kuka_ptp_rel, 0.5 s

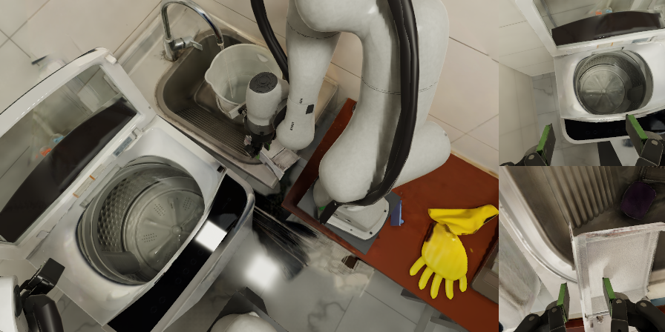R joints -32 29 11 -160 -53 178 42, 277 -250 43, -13 13 -98, -17 -98 -11, 46. L joints 5 -64 6 -161 2 127 11, 349 310 521, 49 2 -87, -1 -100 -3, 88. Camera 98 56 1052, 17 -23 -96, -80 -60 0

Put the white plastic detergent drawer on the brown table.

R: PTP_REL {A1 -0.70, A2 0.01, A3 0.64, A4 -0.06, A5 0.22, A6 -0.14, A7 -0.24}
R: GRIP(0.0)
